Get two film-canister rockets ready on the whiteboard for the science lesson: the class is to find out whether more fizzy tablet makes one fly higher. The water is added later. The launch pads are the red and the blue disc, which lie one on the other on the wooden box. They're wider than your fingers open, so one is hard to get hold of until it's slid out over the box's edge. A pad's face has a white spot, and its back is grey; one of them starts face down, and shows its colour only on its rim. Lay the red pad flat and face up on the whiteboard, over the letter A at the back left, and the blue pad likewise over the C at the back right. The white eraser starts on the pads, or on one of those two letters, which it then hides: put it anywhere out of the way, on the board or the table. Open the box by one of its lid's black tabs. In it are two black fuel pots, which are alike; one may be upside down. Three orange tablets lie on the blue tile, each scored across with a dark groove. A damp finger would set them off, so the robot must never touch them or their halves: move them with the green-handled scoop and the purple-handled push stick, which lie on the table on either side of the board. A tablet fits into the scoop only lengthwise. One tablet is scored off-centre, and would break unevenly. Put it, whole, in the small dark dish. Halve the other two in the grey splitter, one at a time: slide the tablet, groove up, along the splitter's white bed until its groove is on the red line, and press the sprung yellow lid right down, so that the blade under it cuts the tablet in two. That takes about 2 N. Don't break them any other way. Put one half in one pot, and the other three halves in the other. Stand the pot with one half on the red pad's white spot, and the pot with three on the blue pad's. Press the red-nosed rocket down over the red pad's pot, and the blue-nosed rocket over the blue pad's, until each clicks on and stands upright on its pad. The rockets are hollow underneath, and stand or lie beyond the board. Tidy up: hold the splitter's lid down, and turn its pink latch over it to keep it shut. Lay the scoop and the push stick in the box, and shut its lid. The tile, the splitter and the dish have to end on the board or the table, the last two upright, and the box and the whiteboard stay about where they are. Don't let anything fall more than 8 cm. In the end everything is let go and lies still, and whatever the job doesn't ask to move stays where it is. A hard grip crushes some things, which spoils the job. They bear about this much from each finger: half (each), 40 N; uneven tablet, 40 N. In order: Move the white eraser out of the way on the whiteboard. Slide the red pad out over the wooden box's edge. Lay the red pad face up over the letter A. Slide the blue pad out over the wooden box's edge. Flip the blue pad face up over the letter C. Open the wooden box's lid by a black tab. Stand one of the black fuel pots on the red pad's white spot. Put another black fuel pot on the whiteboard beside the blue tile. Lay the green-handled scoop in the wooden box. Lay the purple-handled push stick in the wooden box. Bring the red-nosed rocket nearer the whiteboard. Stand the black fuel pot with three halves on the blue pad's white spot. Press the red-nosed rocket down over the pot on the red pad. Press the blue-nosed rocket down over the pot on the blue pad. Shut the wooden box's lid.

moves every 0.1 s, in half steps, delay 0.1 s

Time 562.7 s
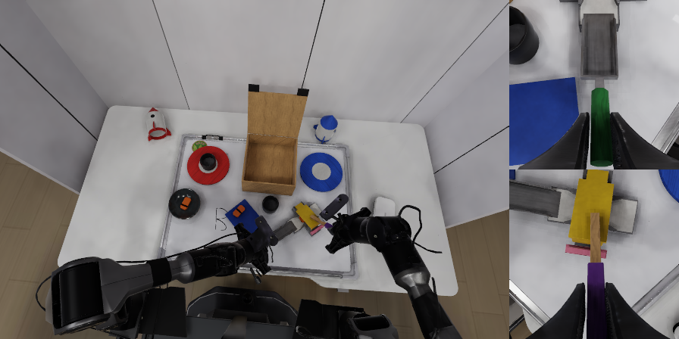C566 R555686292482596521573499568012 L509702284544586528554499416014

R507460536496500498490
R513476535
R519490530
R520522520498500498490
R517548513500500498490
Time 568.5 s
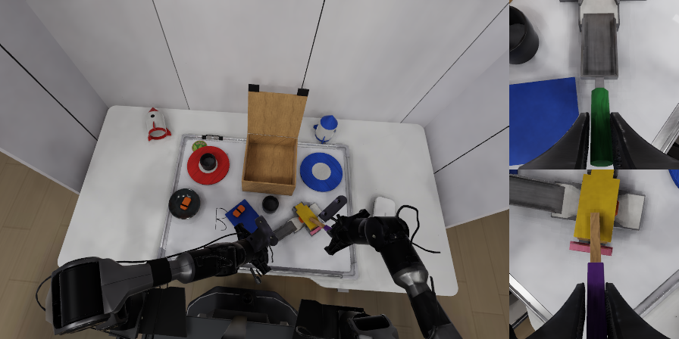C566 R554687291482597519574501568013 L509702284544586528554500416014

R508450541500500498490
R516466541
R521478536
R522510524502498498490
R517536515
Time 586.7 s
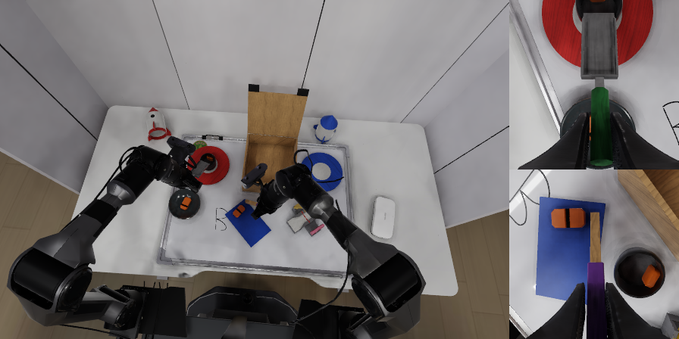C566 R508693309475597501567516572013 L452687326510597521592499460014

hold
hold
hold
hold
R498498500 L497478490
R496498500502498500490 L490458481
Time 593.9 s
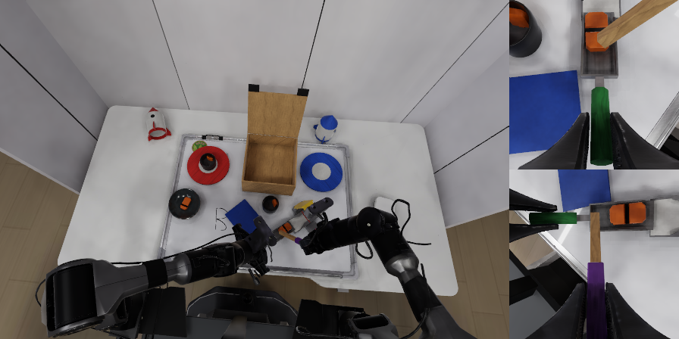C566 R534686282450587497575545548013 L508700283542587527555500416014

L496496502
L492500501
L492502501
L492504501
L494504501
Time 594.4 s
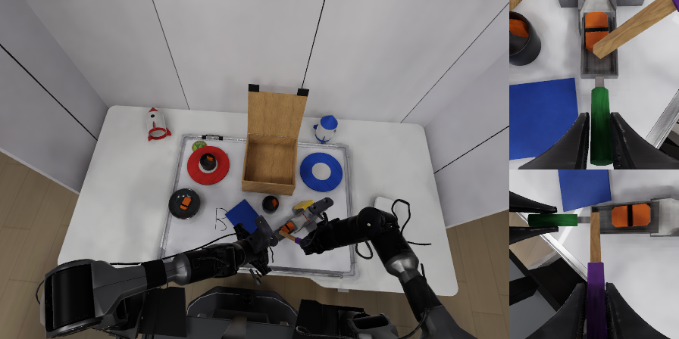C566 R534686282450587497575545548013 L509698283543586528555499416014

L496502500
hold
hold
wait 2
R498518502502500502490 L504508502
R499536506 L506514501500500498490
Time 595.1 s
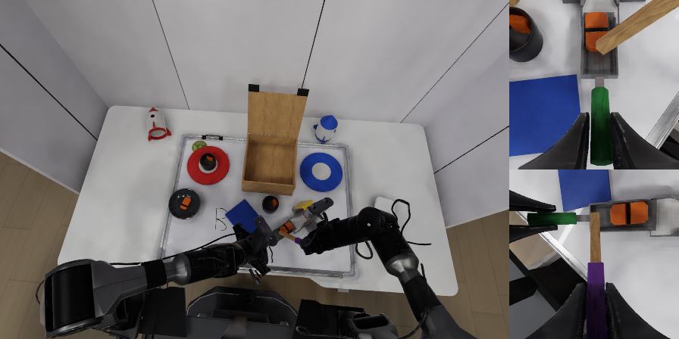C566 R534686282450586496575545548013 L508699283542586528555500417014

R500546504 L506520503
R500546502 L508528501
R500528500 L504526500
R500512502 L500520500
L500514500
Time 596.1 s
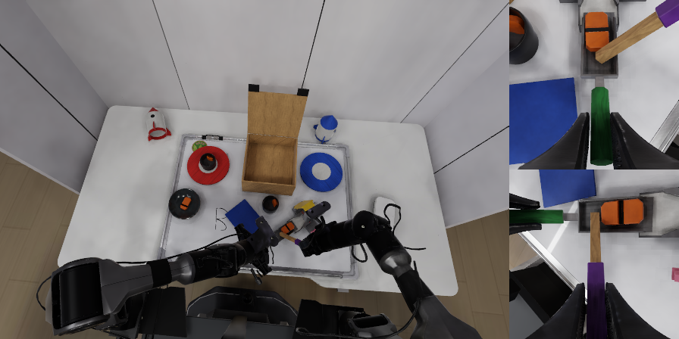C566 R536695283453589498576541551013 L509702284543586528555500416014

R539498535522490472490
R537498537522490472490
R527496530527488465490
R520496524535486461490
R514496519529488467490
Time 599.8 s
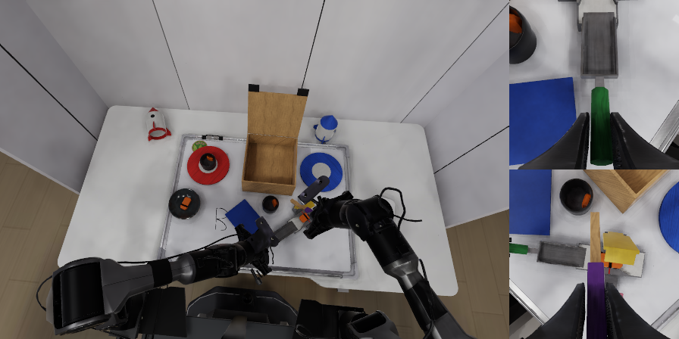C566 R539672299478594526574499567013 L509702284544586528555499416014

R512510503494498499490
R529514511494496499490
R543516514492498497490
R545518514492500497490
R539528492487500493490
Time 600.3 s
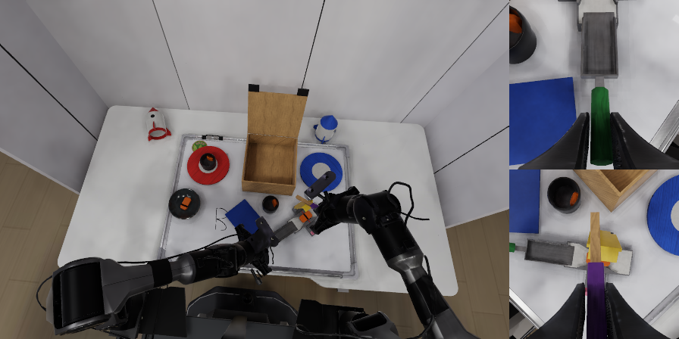C566 R544672301479594525574498567013 L509702284544586528555499416014

R534538473483500491490
R530546457485498493490
R534548451490498495490
R532548453496498496490
R529550459
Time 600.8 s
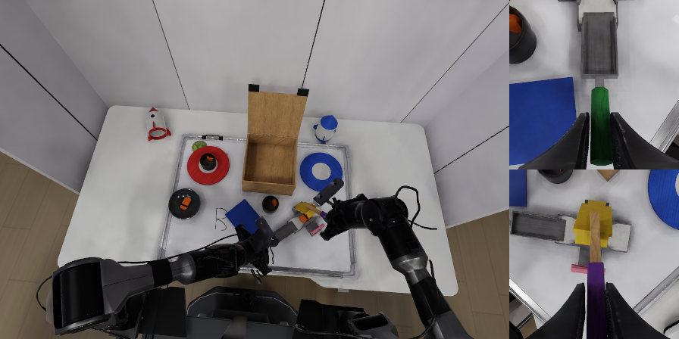C566 R551678296483596520574500567013 L509702284544586528555499416014

R521550468
R518548474
R510544481
R505540486
R503536488
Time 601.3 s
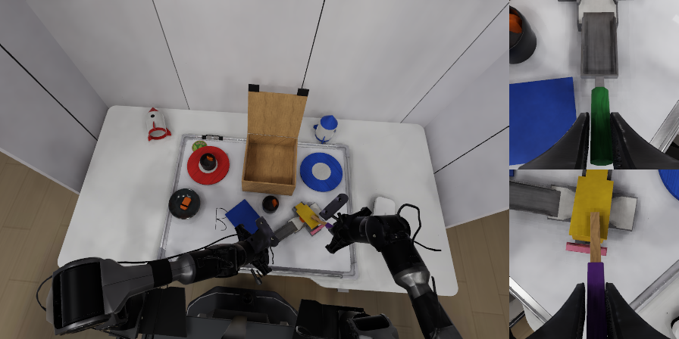C566 R555687291484597520574498568013 L509702284544586528555499416014

R501534488496500502490
R499524490
R499520490
R499518488492500501490
R499518488492500501490
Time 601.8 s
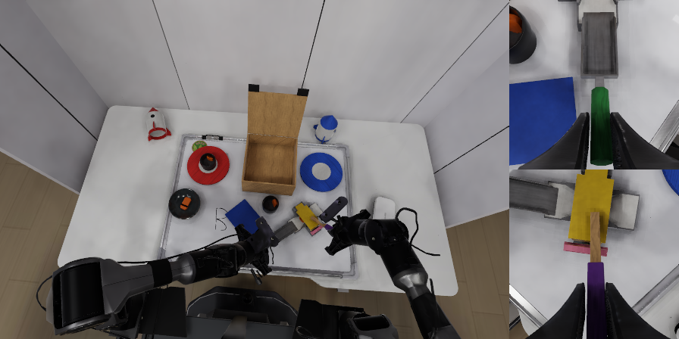C566 R556689291483596522574497568013 L509702284544586528555499416014

R499518488492500501490
R501518488492500501490
R499516488494500501490
R499514488494500501490
R499510490
R500502496
R500502496
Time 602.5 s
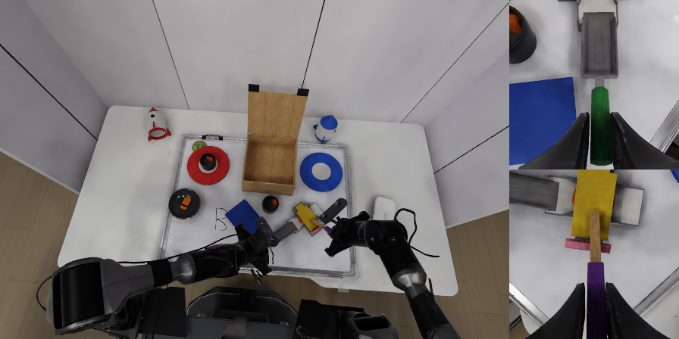C566 R556691290483597520574499567013 L509702284544586528555499416014

R496484498496500500490
R494468499494500501490
R495452510
R496440524
R502442540504500500490
R506446550
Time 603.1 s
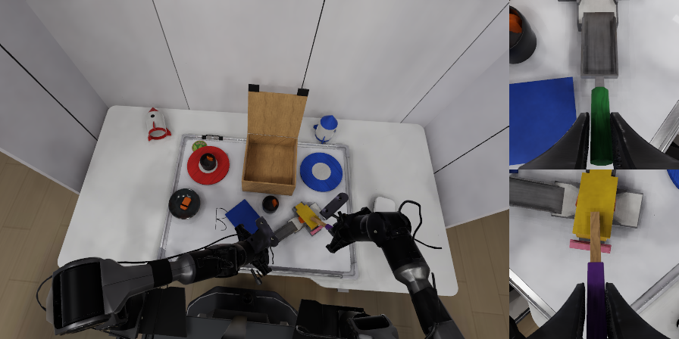C566 R555685291483597516574502568013 L509702284544586528555499416014

R512462547
R518474543
R519506530506500499490
R518532522508498499490
R513550515508500499490
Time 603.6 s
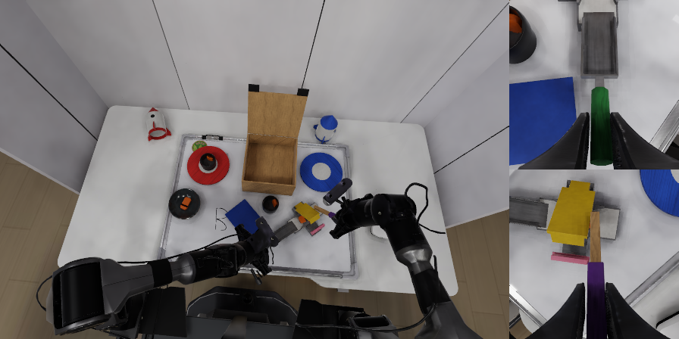C566 R558683298483597516574502568013 L509702284544586528555499416014

R511556513508500499490
R505546510506502501490
R501538508
R499518510
R499502512506500499490
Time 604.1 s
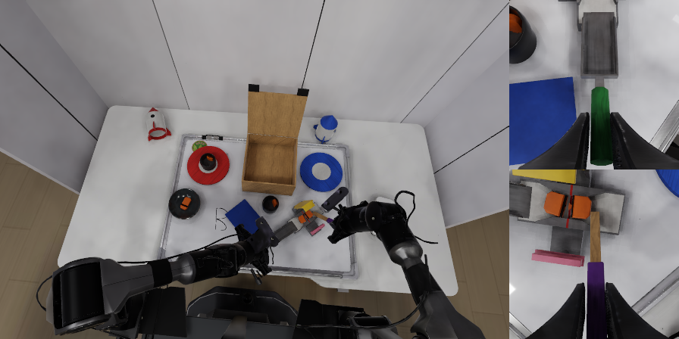C566 R559695297483597515574502568013 L509702284544586528555499416014

R499494514506500499490
R499492512
R501492512
R501492512
R501492512
R501494510
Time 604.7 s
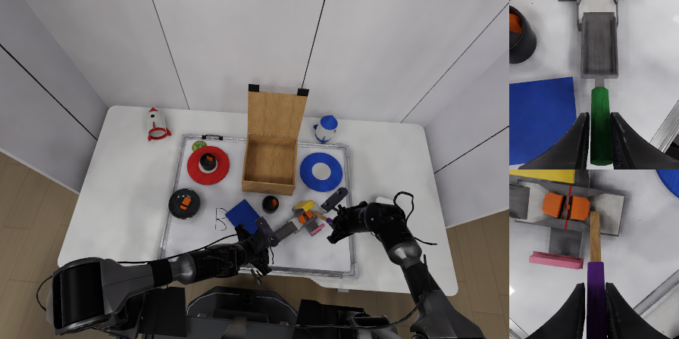C566 R559696297483597516574502568013 L509702284544586528555499416014

R501494508
R501494506
R500496504
hold
hold
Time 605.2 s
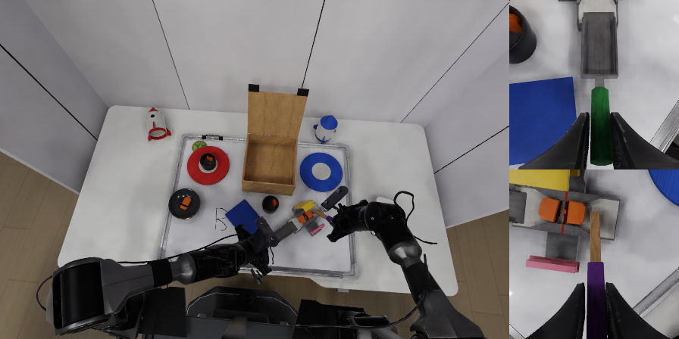C566 R559695298483597518574501568013 L509702284544586528555499416014

hold
R489500493 L498500502
R477500486500502500490 L497500506
R468500481 L497500506
R466500477 L498500504
R468502475
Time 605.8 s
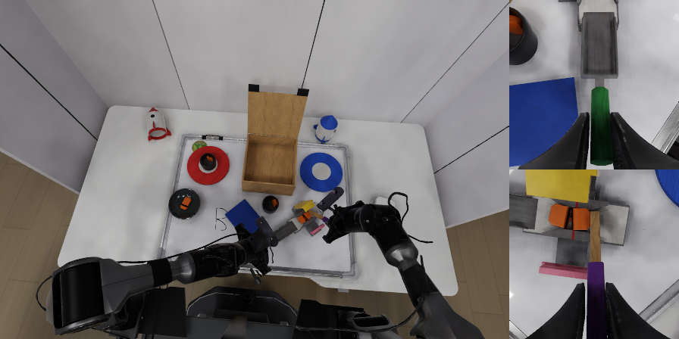C566 R555695297483597518574501567013 L509702284543586528554500416014

R468502475
R468502475
R468502475
R470502475
R470502475
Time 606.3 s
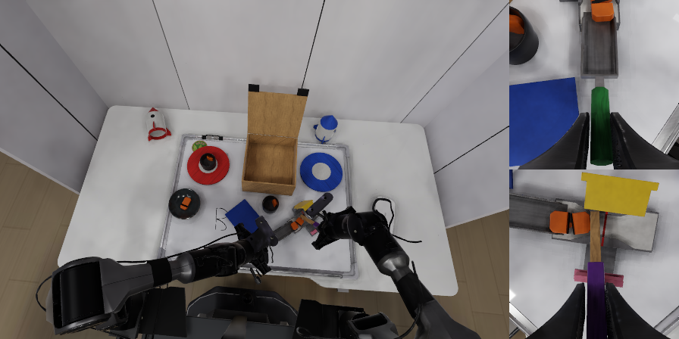C566 R548695293483597518574500567013 L509702284543586528554500416014

R474502476
R476500476
R478500478498500498490
R480500478
R488502483
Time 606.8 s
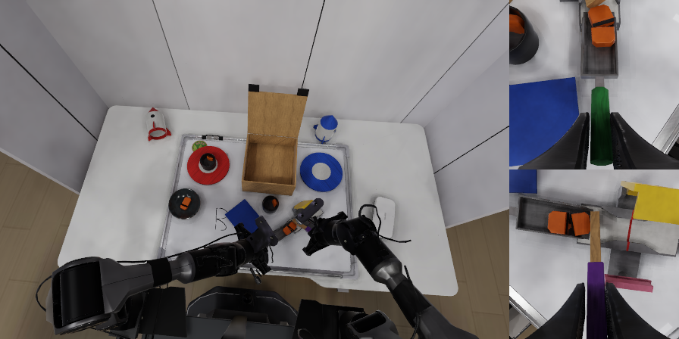C566 R542695290483597518574500567013 L509702284543586528554500416014

R497502486
R501502490
R503502490
R503502490
R503502490
R503502492
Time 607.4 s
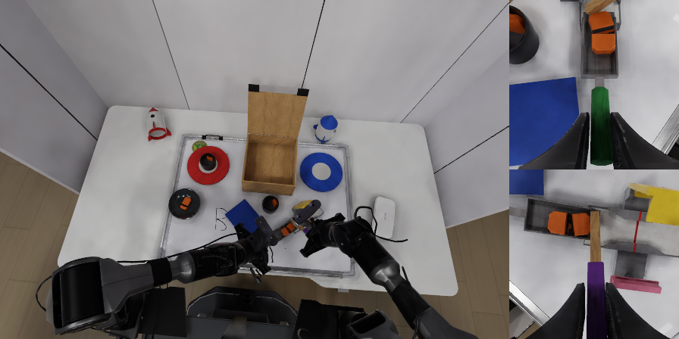C566 R541694289484597518574500567013 L509702284543586528554500416014

R501502494
R502502496
hold
hold
hold
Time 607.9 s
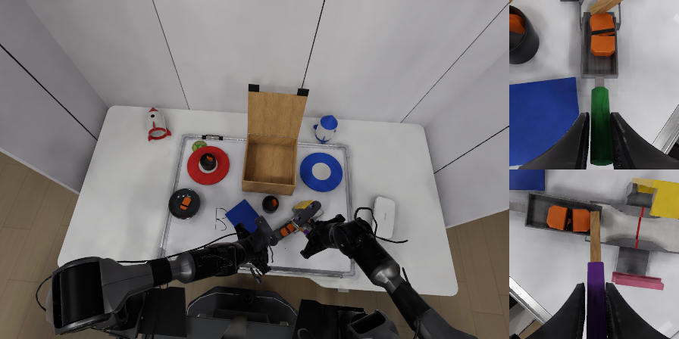C566 R541695288484597517574500567013 L509702284543586528554500416014

hold
R512490501498498500490
R526482500
R536458493 L494482501502500496490
R537438487498498500490 L486462499503500494490
R533420487502502504490 L469456513505500492490
R533410489507504505490 L458452528505502490490
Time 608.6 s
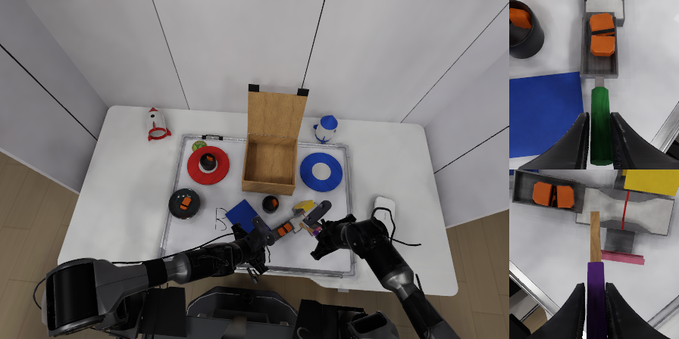C566 R548688286485598516574500568013 L506700284543585528556499417014

R543430490509510507490 L440454544509502487490
R555452489511516507490 L429456555511502485490
R561488483509520507490 L438462552513500485490
R562514478507520507490 L452468546515500485490
R542536480503514506490 L473494533513500487490
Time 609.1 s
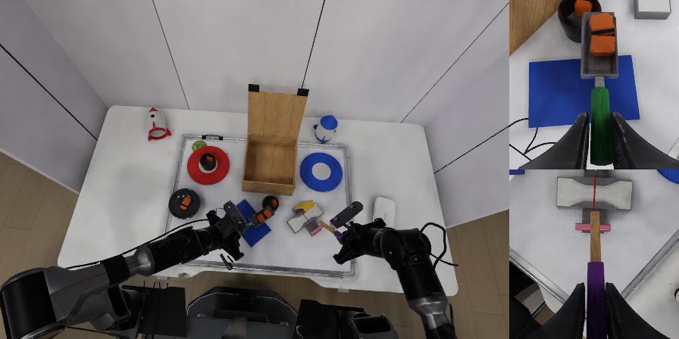C566 R559678283484596523581499559013 L490695293546583532558499419014

R521544490502508504490 L488518519509502491490
R506528503504504502490 L501512512507502493490
R501512510506502501490 L511500509507502493490
R499500512506502501490 L515490509507502493490
R499498510 L515488509507502493490
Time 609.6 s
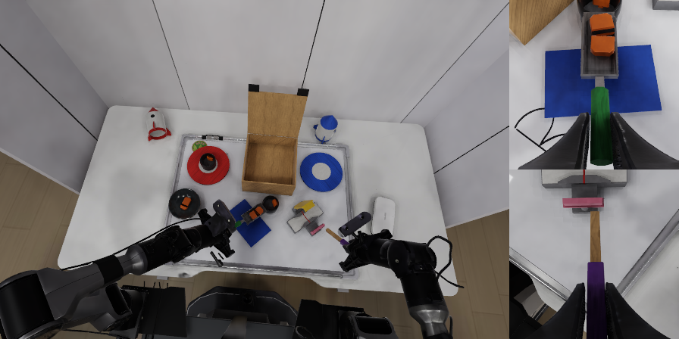C566 R563685280484596522583501555013 L486699295548581534559499419014

R499496508 L515488507506504495490
R499496508 L513488507506504495490
R499498508 L513490507506504497490
R499498506 L510490505
L508492505
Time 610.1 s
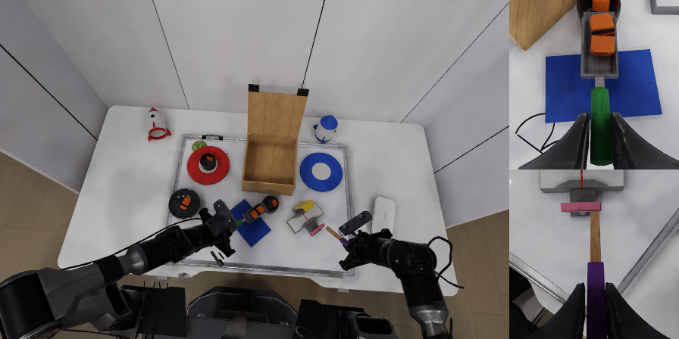C566 R563684280484596524584500555013 L487698296549580535558500419014

L504494504
L502496502
hold
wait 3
L498498496489500513490
L495496494478500526490
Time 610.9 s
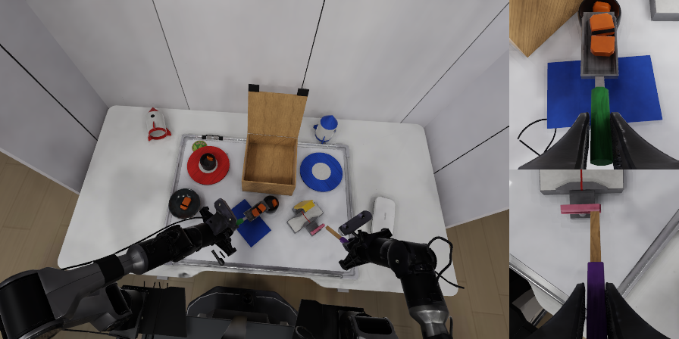C566 R563684281484596525584500555013 L488697296550579535558500419014

L495490494473500535490
L495486494471500539490
L498482496475500534490
L498480498479500532490
L498484498480500528490
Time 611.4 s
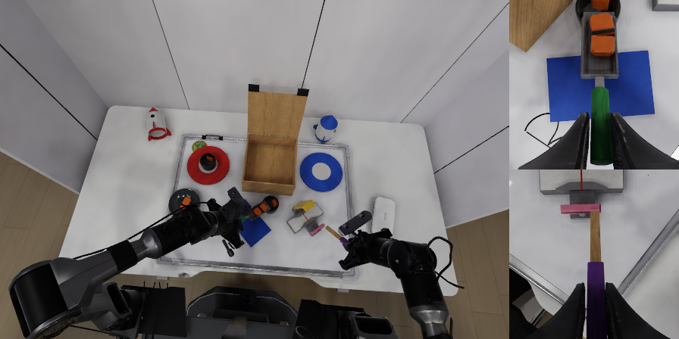C566 R563684281484596525584500555013 L490692298533591523558499419014

L498486498482500526490
L500488500486500521490
L502488502488500519490
L498494498491498513490
L493500495493498509490
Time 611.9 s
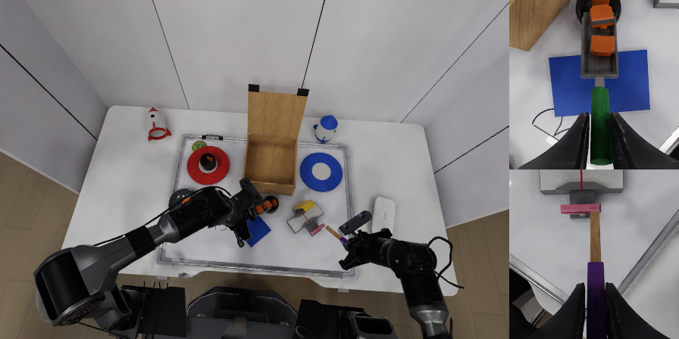C566 R563684281484596525584500555013 L492688300522596515558499419014

L489504493495500507490
L489506493497500506490
L489506493497500506490
L489506493497500506490
L492504495
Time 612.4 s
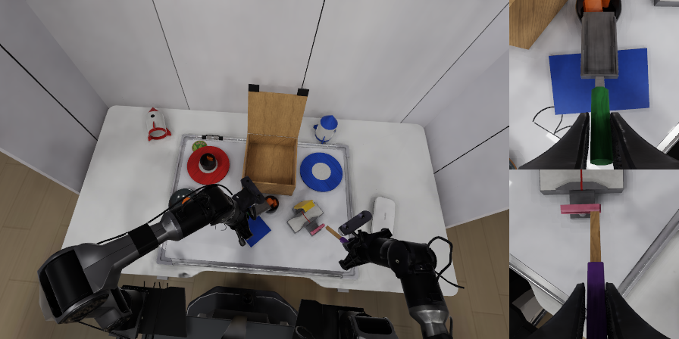C566 R563684281484596525584500555013 L492688299520597513558499419014

L496502496
hold
hold
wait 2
R502500500 L491482493
L481464486498500502490
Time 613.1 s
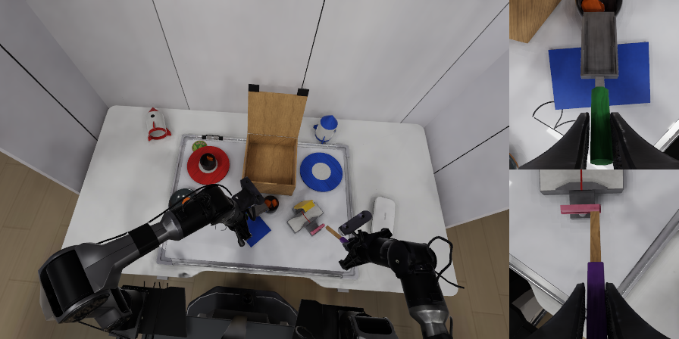C566 R563684281484596525584500555013 L491688299518598512558499419014

L480442484500500500490
L484428483504500496490
L520420500509502489490
L554418515511502485490
L585436527512504481490
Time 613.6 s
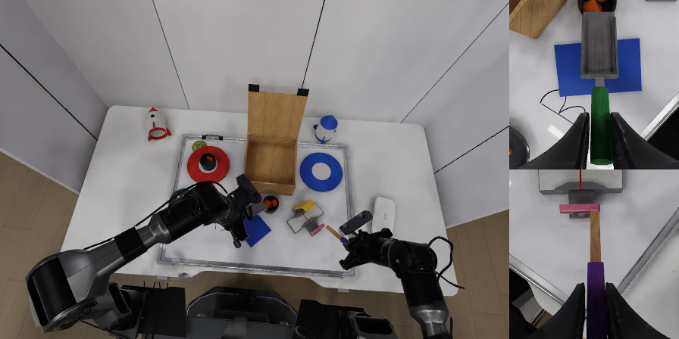C566 R563684281484596525584500555013 L491676298520597514558500419014

L599462531514504479490
L597506528512504481490
L595532528512504481490
L564546518507502487490
L535550509503502494490
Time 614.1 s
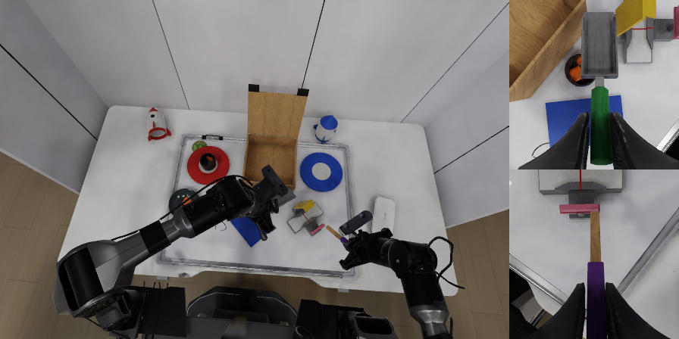C566 R563684281484596525584500555013 L509674303531593520556499417014

L514530503
L506516501
L506504501
L506500501
L504500502
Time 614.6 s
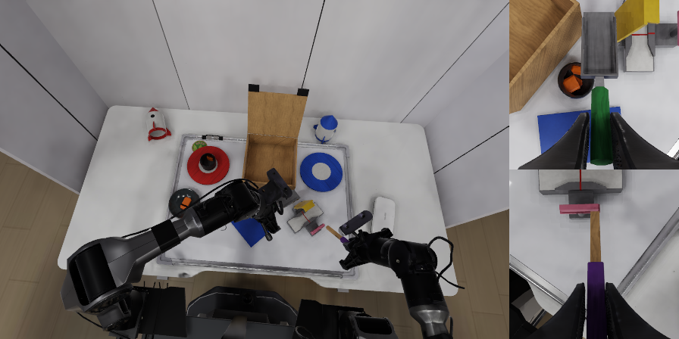C566 R563684281484596525584500555013 L511679304532593520556499417014

L504500502
hold
hold
hold
hold
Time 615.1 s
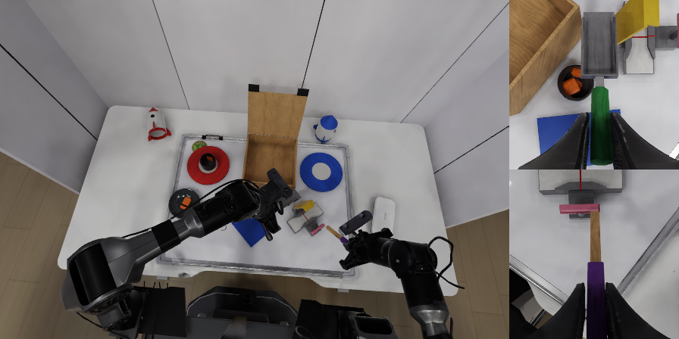C566 R563684281484596525584500555013 L511680304533592521556499417014

hold
R485500491495498508490 L513504483
R470500481490498519490 L525508468500498498490
R464502475486498521490 L532518455
R466504475484498522490 L536526453
R478504482489500513490 L532540457
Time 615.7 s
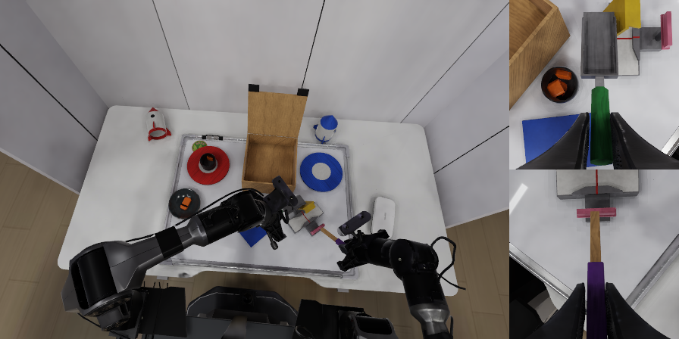C566 R560684279476595521583509555013 L515681298534592521555499417014

R489502487493500507490 L529548461
R495516494 L520552472
R498528496498500500490 L514554481
R497536494 L505550490
R499538494498500500490 L501546494498500502490
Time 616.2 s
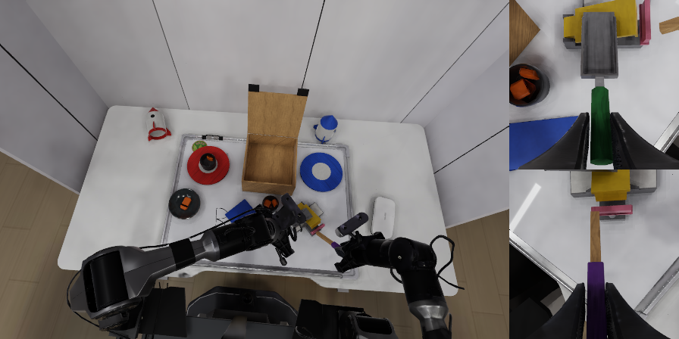C566 R558686278472594518583515554013 L521689292534591522555499417014

R498526496 L498532498
R498514496 L496520500
R500508496 L496512500
R500506496 L496510500
R494506501 L496510500
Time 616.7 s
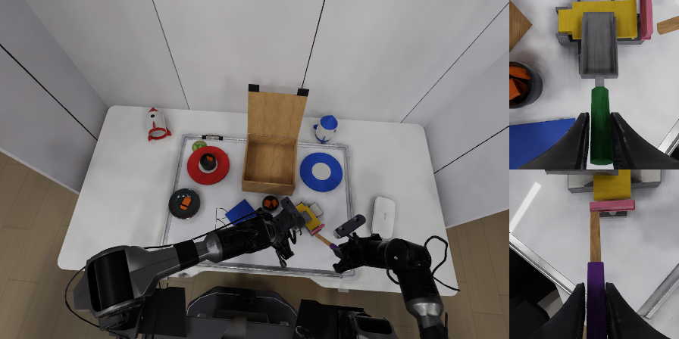C566 R558689277472594517583515554013 L521693291535591521555499417014

R490506503 L496508500
R489506507 L496506500
R489504507 L496506500
R491502511 L496506500
R491500513 L496506500
